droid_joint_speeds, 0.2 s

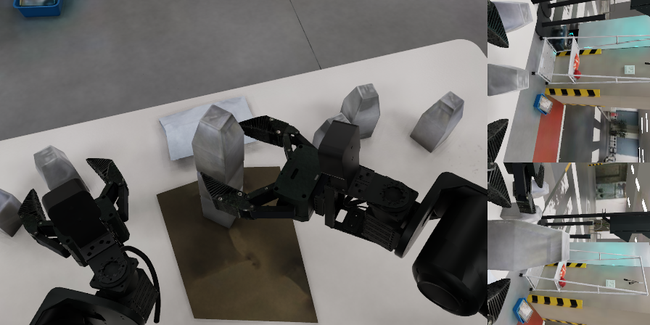R joints -21 -31 34 -104 -33 17 9, 568 -5 201, 69 70 -17, 71 -70 0, 86. L joints -19 17 -28 -94 32 17 51, 630 222 134, 90 34 -27, 35 -94 0, 85. Camera 232 42 745, 48 -14 -87, -27 -96 0

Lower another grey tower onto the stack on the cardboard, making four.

[0.00, 0.00, 0.00, 0.00, 0.00, 0.00, 0.00, 0.10, -0.14, 0.10, -0.20, 0.16, 0.19, -0.22, 0.22, 0.10]
